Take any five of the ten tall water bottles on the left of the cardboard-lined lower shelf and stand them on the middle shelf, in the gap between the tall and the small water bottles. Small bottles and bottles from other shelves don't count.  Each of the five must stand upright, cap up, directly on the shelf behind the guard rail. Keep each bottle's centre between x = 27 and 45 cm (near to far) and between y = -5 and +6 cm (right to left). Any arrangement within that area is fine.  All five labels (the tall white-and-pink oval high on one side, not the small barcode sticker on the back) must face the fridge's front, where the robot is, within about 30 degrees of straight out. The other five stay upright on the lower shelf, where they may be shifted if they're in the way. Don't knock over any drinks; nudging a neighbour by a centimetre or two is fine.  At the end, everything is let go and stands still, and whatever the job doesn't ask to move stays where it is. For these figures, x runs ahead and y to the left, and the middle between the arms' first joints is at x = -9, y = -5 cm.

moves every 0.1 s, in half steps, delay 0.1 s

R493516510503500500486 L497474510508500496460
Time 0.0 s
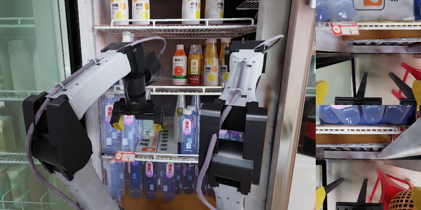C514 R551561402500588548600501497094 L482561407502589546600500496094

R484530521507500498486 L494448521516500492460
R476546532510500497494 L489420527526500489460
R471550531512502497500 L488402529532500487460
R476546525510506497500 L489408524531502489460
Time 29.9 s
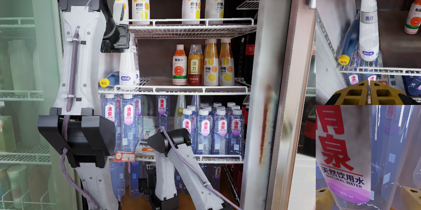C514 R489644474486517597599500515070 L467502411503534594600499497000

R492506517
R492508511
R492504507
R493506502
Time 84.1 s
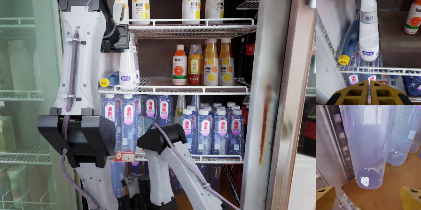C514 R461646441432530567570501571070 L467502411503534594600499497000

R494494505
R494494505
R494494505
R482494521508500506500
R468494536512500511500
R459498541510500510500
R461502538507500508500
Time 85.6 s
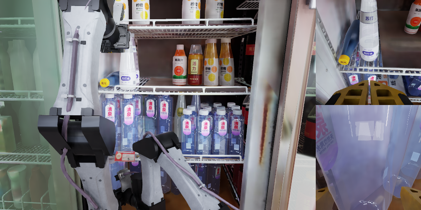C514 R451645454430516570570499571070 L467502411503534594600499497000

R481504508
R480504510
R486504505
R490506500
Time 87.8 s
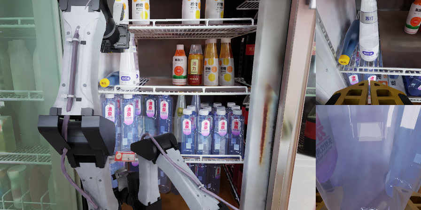C514 R448645456431517570571500570054 L467502411503534594600499497000

R508404516519480512490
R520404513519470512490
R534404511520462510490
R542410507521458508490
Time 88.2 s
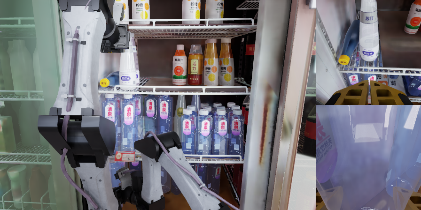C514 R451645456424518563564502577053 L467502411503534594600499497000

R546416502522454507490
R536422495525456506490
R530426490525458506490
R520438487522466507490
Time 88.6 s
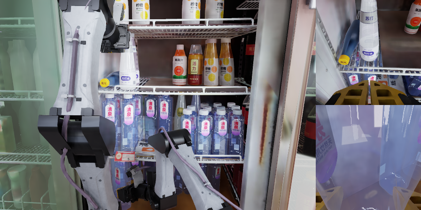C514 R460645457415518550551503586053 L467502411503534594600499497000

R514448485519470504490
R505460486515478504490
R503470490512484504490
R503476492509490504490
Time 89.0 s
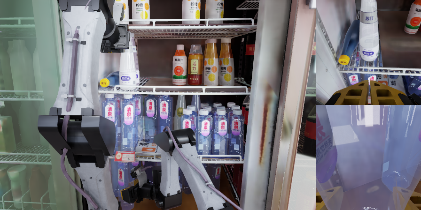C514 R461645455411517543544502590053 L467502411503534594600499497000

R503482492508492503490
R503484492508492503490
R503490492506494502490
R504496491503494502490
R504500491502496501490
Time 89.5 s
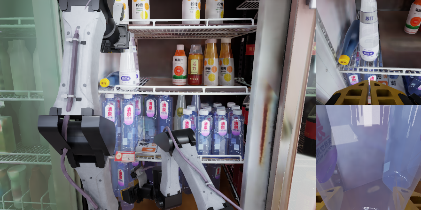C514 R461645455411517543543502590053 L467502411503534594600499497000

R503506490
R504506491
R506504492
R506504495
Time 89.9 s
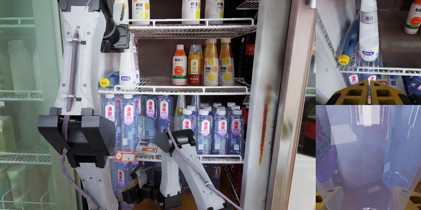C514 R461645455411516542543501590053 L467502411503534594600499497000

R506504495
R508504496
R506504495
R506504495
R506504495
R506504495
R508504496
R505504494
R503504492
R503504492
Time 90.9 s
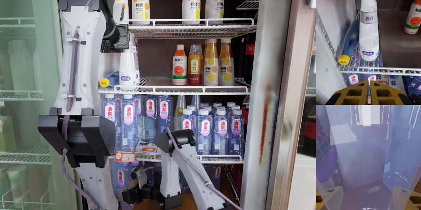C514 R461645455411515542543500590053 L467502411503534594600499497000

R503504492
R503504492
R505504494
R505504494
R504504495
R504504495
R504504495
R504504495
R504504495
R504504495
R504504495
R504504495
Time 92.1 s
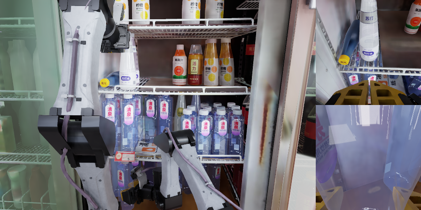C514 R461645454410515541542500591053 L467502411503534594600499497000

R502504497
R502504497
R502504497
R500504500496500499534
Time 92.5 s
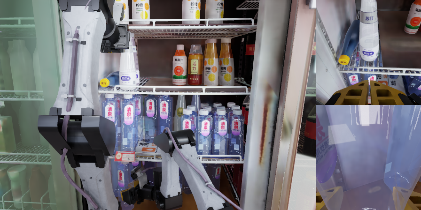C514 R461645454410515541542500591053 L467502411503534594600499497000

R499504502496500499534
R516498495498500499522
R534490491
R546484489
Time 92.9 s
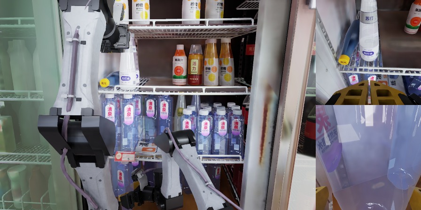C514 R464648451410518539540504591086 L467502411503534594600499497000

R542470494507504500500
R529462502510510500500
R520452507513514500500
R508444519514524498500
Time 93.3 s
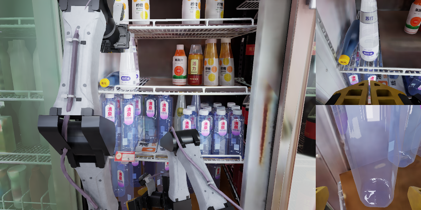C514 R471650446411521540542508590086 L467502411503534594600499497000

R504446531512534497500
R498448539511544496500
R489452537511550496500
R485452536511552496500
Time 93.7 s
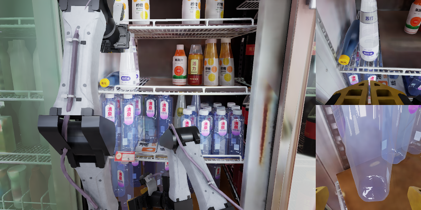C514 R472648446418525551554506584086 L467502411503534594600499497000

R490454540510554497500
R493454540511554498500
R497454538512554501500
R496456532512552501500
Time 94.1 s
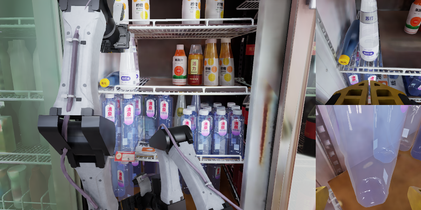C514 R469648447431529566570503572086 L467502411503534594600499497000

R497454528513552502500
R498454523515552504500
R497454520515554504500
R496456515515556506500
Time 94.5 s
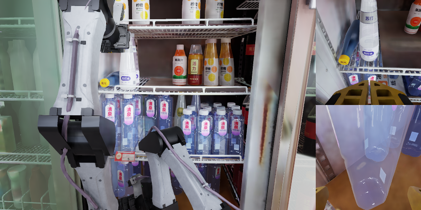C514 R467649446445529578582500558086 L467502411503534594600499497000

R496458512517560508500
R494462508518560509500
R496470505517558508500
R505480504512550507500
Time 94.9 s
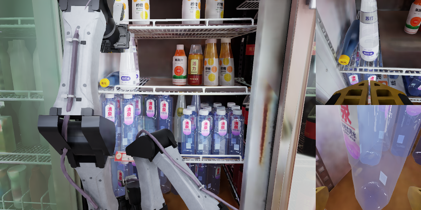C514 R463646445462524589592498540086 L467502411503534594600499497000

R508482503511544506500
R506480502511538506500
R500480497511534506500
R497482498509528504500
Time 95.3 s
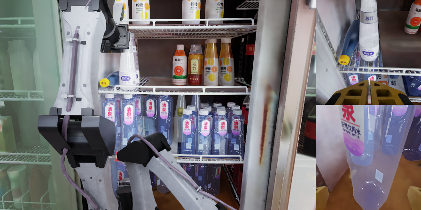C514 R463647444475521595597497526086 L467502411503534594600499497000

R497482498509526504500
R495482496511526506500
R497482498508522506500
R498482499506516505500
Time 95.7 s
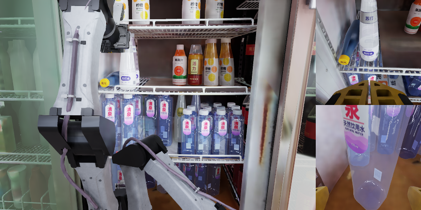C514 R462647443482519596598496519086 L467502411503534594600499497000

R498480503506514505500
R498478503506512505500
R495478504506510505500
R493478502506510505500
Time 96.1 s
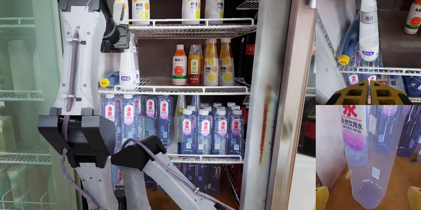C514 R463647443484519597598497517086 L467502411503534594600499497000

R493480502506510505500
R493480502506510505500
R493480502506508505500
R492480501506508505500
R492480501506508505500
R492480501506508505500
R492480501506508505500
R492480501506508505500
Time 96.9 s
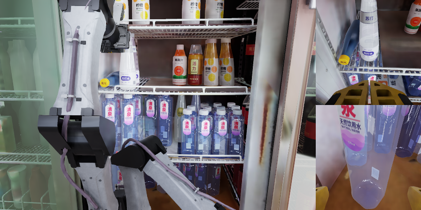C514 R463647443485519597599497516086 L467502411503534594600499497000

R493482502505508504500
R498486503503506502500
R500490503
R500492503
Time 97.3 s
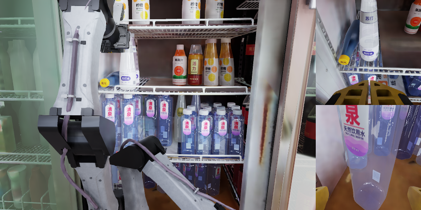C514 R462646443487517598599497514086 L467502411503534594600499497000

R498492503
R498492503
R498492503
R498492503
R498492503
R498492503
R497492500
R499492502
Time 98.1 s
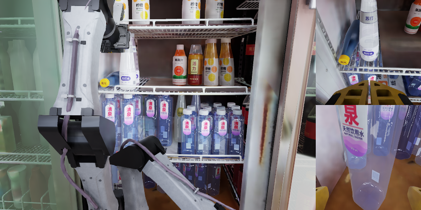C514 R463646443487517598599497513086 L467502411503534594600499497000

R497492500
R497492500502506501500
R497492500502514501500
R498490506502516504500
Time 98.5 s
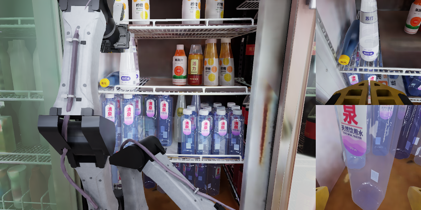C514 R462646443490518598599496511086 L467502411503534594600499497000

R500486510502518504500
R504488525502514504500
R502484537504510505500
R502486544504506505500
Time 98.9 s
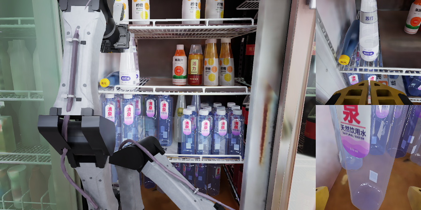C514 R461646445496517598600497505086 L467502411503534594600499497000

R506492545
R510500543
R506504535
R502508527
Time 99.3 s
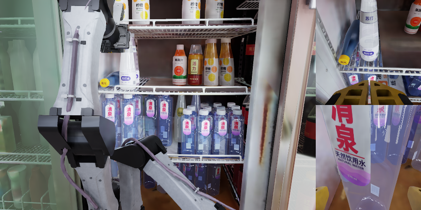C514 R461643451499515599600500501086 L467502411503534594600499497000

R502512524498496496500
R505512524496496495500
R506516525498496493500
R505514524498496493500
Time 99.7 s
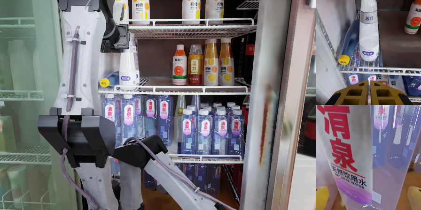C514 R461643454499515599600501501086 L467502411503534594600499497000

R502514517498496493500
R504512511496496495500
R504514508496496495500
R504512508496496495500
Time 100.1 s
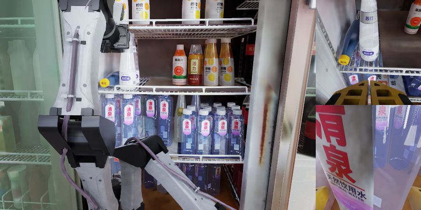C514 R461643455499515599600500501086 L467502411503534594600499497000

R506512509498496496500
R506512509
R507510508
R507510508
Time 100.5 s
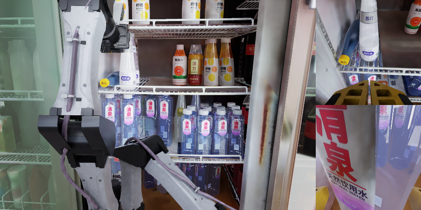C514 R461643455498515599600500502086 L467502411503534594600499497000

R507510508
R507510508
R507510508
R505510506
R503508502
R503506502
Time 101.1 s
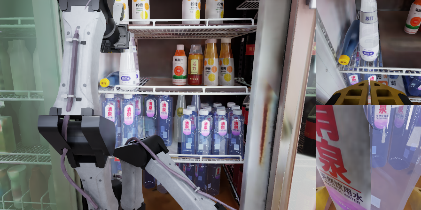C514 R461644456498516599600499502086 L467502411503534594600499497000

R503504502
R503504502
R503504502
R503504502
R502504501
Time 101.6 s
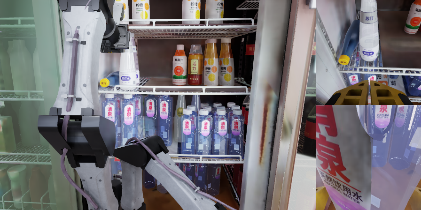C514 R461644456497516599600498503086 L467502411503534594600499497000

hold
hold
hold
hold
R500500500500500500460
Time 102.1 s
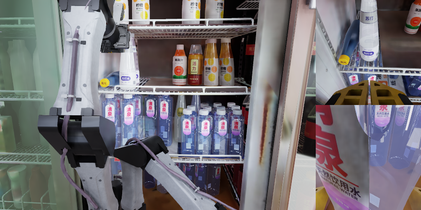C514 R461645456497516599600498503086 L467502411503534594600499497000

R500500500500500500460
R495482504504502505466
R491462508506502512471
R490446510509502514471
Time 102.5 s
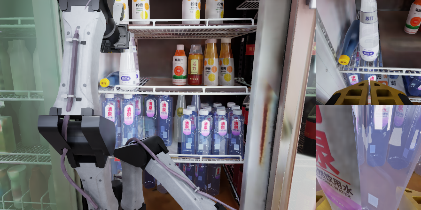C514 R462645456498516599600497502060 L467502411503534594600499497000

R486430512512502517471
R489424512512502511490
R492418511511500506490
R497420508510498497490
R502420504509498492490
R507420500508498483490
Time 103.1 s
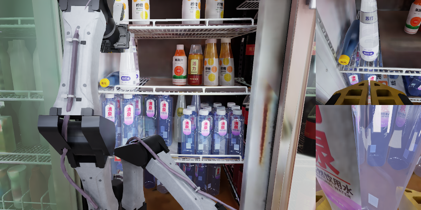C514 R462645456496518598600492505060 L467502411503534594600499497000

R510420500507496478490
R511418498508494476490
R512418497508494473490
R512416494508494473490
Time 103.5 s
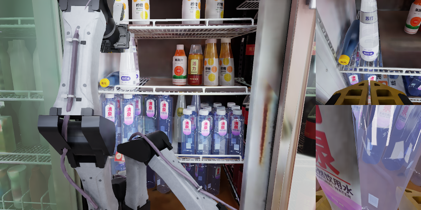C514 R466644454495522597596474511060 L467502411503534594600499497000

R510414493509494474490
R510412487511494476490
R509408482512492477490
R509406469511492478490
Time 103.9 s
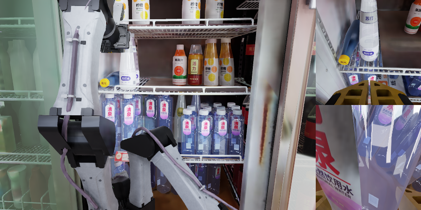C514 R470643450494527596588455518060 L467502411503534594600499497000

R506408459513490480490
R505414444511490486490
R500422427511488488490
R491424448513494500490
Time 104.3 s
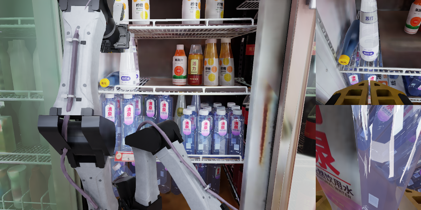C514 R475641441491531595577442527060 L467502411503534594600499497000

R495424451515496506490
R503420447516500512490
R508404436517500518490
R507390438519500524490
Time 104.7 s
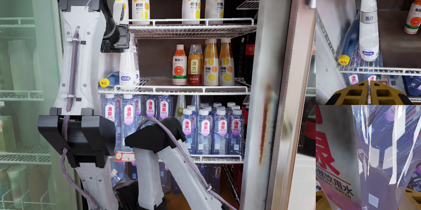C514 R476638429484533593571438534060 L467502411503534594600499497000

R510366447523502535490
R515352454526504545490
R519336459527506553490
R519326462528506559490
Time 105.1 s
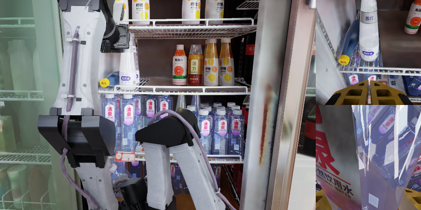C514 R477624422477524594576444533060 L467502411503534594600499497000

R521322466527506563490
R524328468527504563490
R529336472526504562490
R531344473525502559490
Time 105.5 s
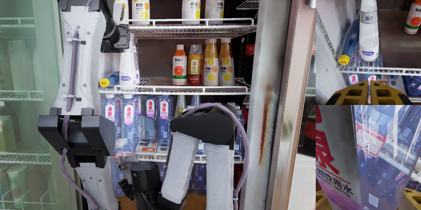C514 R479600418472505596588462528060 L467502411503534594600499497000

R533342480527500561490
R536340482529496557490
R539348492530496550490
R537354501533494543490
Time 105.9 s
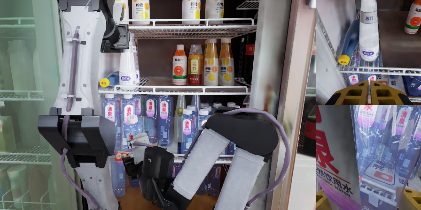C514 R483579417474486595595482524060 L467502411503534594600499497000

R532368517534492538490
R522374527536490535490
R513384540536486532490
R505392546535482529490
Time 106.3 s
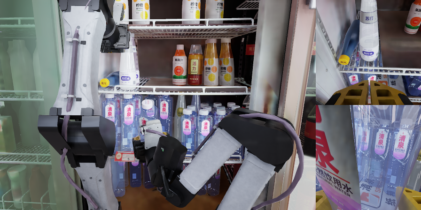C514 R491569424480473594598490518060 L467502411503534594600499497000

R497418553531480526490
R495434554528476523490
R491452556522476521490
R489464554518476519490
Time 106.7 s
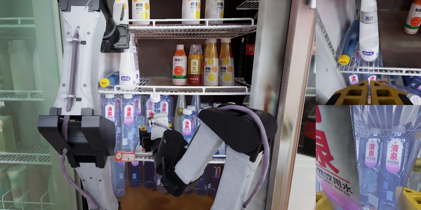C514 R494568437480468593598493519060 L467502411503534594600499497000

R486460535518478519490
R485456536514480518490
R486448542513484520490
R487436548510492520490
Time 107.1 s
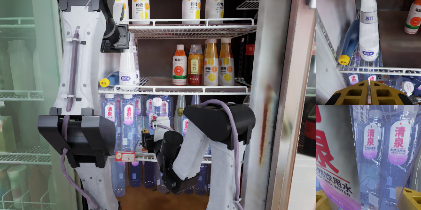C514 R494574447476471593597495523060 L467502411503534594600499497000

R488432546504496518490
R484424531502496517490
R484416521500496517490
R486418509498496516490
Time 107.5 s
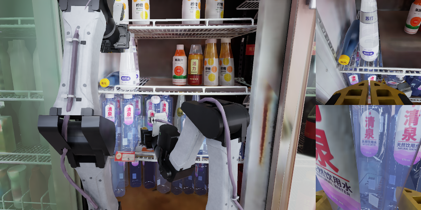C514 R491575455476482595597496523060 L467502411503534594600499497000

R488418503498496516490
R489418502498496516490
R488420503498494516490
R488420503500494517490
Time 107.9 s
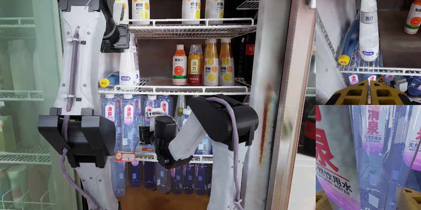C514 R490576458476495597597495524060 L467502411503534594600499497000

R486420505500494517490
R487420508498492516490
R487420508498492516490
R487422508501494516490
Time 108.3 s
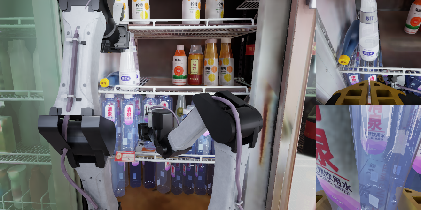C514 R489577461476508597597495524060 L467502411503534594600499497000

R486426505501494516490
R486438502500496513490
R486450502500496513490
R487462498502496511490
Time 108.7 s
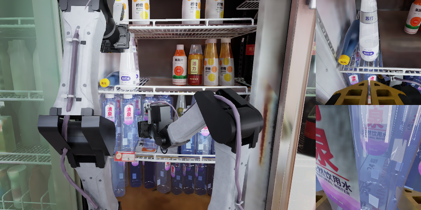C514 R489577463476516596597496524060 L467502411503534594600499497000

R486470495503496510490
R488478493503496510490
R488484493501496508490
R488484493501496508490
R488490493500496507490
R489496494498496506490
R490502493498498506490
R490508493496498505490
R490508493496498505490
R490508493496498505490
R490508493496498505490
R490508493496498505490
R490508493496498505490
R495508494
R495508494
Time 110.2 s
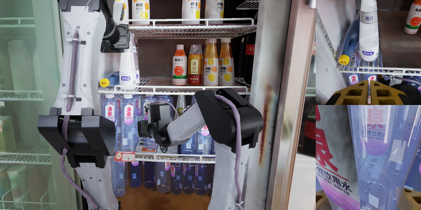C514 R489577463477516596597497524060 L467502411503534594600499497000

R495506494
R495506494
R495506494
R495506494
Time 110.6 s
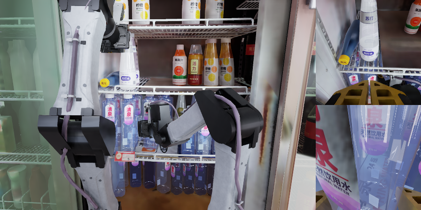C514 R489577463477516596597498524060 L467502411503534594600499497000

R495506494
R497506498499498502514
R499506502497498500511
R505504484497498500509
R513500467
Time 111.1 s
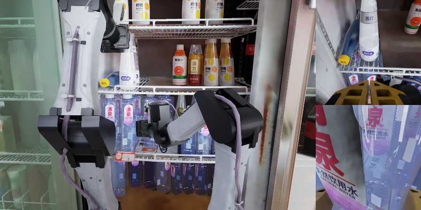C514 R488577463476516596597500524070 L467502411503534594600499497000

R515498446
R515488436
R508480426508498499500
R506486419511500498500
